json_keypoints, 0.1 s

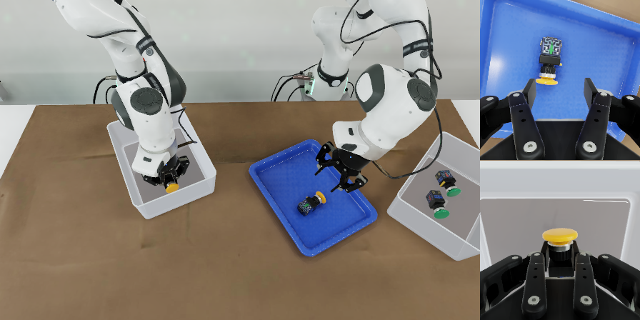R 535 -204 38, 1 -1 -100, 41 -91 1, 30. L 591 240 126, -1 -30 -95, -76 -61 21, 58. Camera 1035 -26 874, -57 3 -82, 3 100 2
{"right": {"points": [534.3, -203.1, 157.8, 524.7, -181.4, 37.5, 545.4, -227.1, 38.1]}, "left": {"points": [592.3, 276.1, 240.0, 561.2, 215.5, 133.7, 620.8, 263.6, 117.7]}}

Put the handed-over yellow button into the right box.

{"right": {"points": [533.7, -202.3, 144.2, 529.7, -193.2, 24.1, 538.1, -211.7, 24.2]}, "left": {"points": [607.7, 279.4, 227.9, 575.5, 222.8, 119.7, 639.5, 266.7, 106.4]}}
